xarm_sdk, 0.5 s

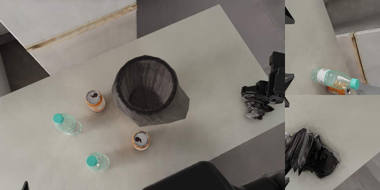R 235 -468 67, 0 0 -100, -59 -81 0, 106. L 269 433 193, 75 -32 -58, -43 -90 -5, 84. Camera 157 42 1050, 25 -10 -96, -37 -93 0
right.set_servo_cartesian([235.2, -467.6, 67.4, -179.8, 0.0, -36.1])
right.set_gripper_position(847)
left.set_servo_cartesian([269.3, 433.2, 193.2, -174.9, -54.5, -29.5])
left.set_gripper_position(669)

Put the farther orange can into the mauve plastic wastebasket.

right.set_servo_cartesian([235.4, -467.7, 67.4, -179.8, 0.0, -36.1])
left.set_servo_cartesian([306.0, 439.6, 207.7, -170.2, -45.8, -45.5])
